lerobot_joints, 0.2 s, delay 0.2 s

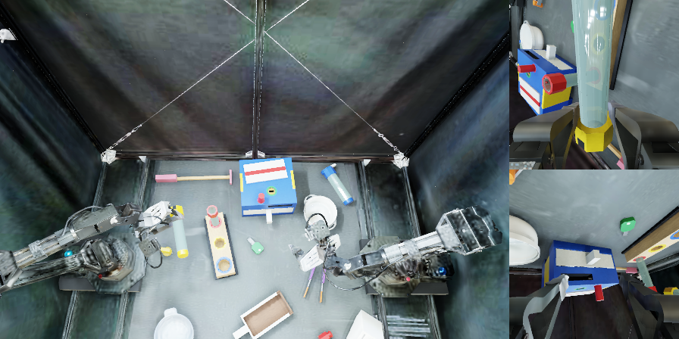R joints 15 -17 51 -62 48 116, 55 -147 147, 54 51 -67, -57 81 15, 61. L joints 36 -48 59 -20 42 114, 107 249 181, 15 -63 -76, -32 70 -64, 31. Camera -223 13 1228, 44 -1 -90, 1 -100 2
{"right_j1.pos": 14.7, "right_j2.pos": -16.6, "right_j3.pos": 51.0, "right_j4.pos": -62.1, "right_j5.pos": 47.7, "right_j6.pos": 115.6, "right_grip.pos": 100, "left_j1.pos": 36.0, "left_j2.pos": -47.9, "left_j3.pos": 59.5, "left_j4.pos": -20.2, "left_j5.pos": 41.7, "left_j6.pos": 114.1, "left_grip.pos": 51}

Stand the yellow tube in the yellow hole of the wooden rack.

{"right_j1.pos": 14.7, "right_j2.pos": -16.6, "right_j3.pos": 51.0, "right_j4.pos": -62.1, "right_j5.pos": 47.7, "right_j6.pos": 115.6, "right_grip.pos": 100, "left_j1.pos": 12.3, "left_j2.pos": -47.2, "left_j3.pos": 58.9, "left_j4.pos": 19.9, "left_j5.pos": 37.1, "left_j6.pos": 72.1, "left_grip.pos": 0}
